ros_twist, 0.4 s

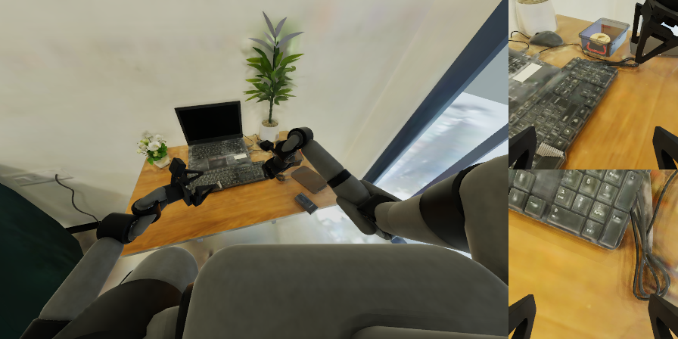R 515 -24 94, 28 22 -93, 62 -78 0, 76. L 407 226 169, 66 -71 -26, -73 -68 0, 80. Base. Camera 64 58 576, 70 0 -72, 0 -100 0

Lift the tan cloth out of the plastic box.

right_twist: {linear: {x: 0.000, y: 0.000, z: 0.000}, angular: {x: 0.00, y: 0.00, z: 0.00}}
right_gripper: {position: 0.077}
left_twist: {linear: {x: 0.000, y: 0.000, z: 0.000}, angular: {x: 0.00, y: 0.00, z: 0.00}}
left_gripper: {position: 0.080}
cmd_vel: {linear: {x: 0.049, y: -0.006}, angular: {z: -0.033}}
